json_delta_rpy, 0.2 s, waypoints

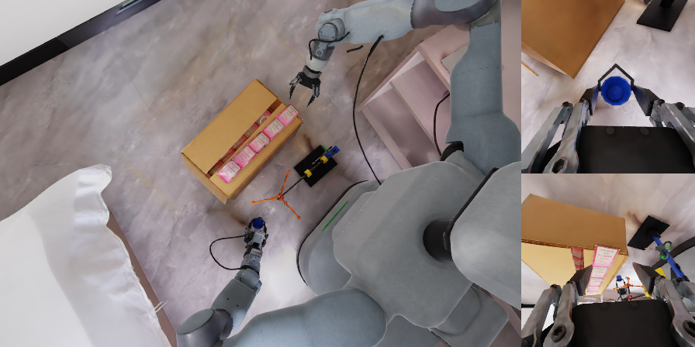R 455 -246 282, -14 51 -85, -96 -26 1, 75. L 250 237 99, 36 -59 -73, -90 -41 -11, 58. Camera 289 177 1285, 9 -10 -99, -75 -66 0

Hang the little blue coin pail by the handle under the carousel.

{"right": {"position": {"x": -0.7, "y": -0.6, "z": -0.5}, "rotation": {"roll": -0.1, "pitch": 0.1, "yaw": 0.0}, "grip": 0.75}, "left": {"position": {"x": 2.1, "y": -29.7, "z": 0.0}, "rotation": {"roll": -5.8, "pitch": -1.2, "yaw": 2.5}, "grip": 0.17}}
